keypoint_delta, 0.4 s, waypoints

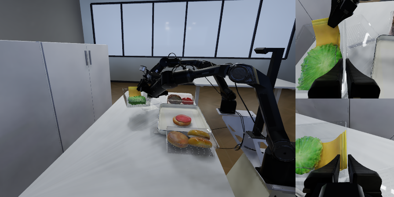R -56 242 921, -70 67 -25, -26 8 96, 15. L 11 249 795, -35 56 75, 94 23 26, 5. Camera 398, 0 32 95, 100 -1 0

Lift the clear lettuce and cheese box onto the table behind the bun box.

R472548421495505523504503494 L463541420507499501517502506
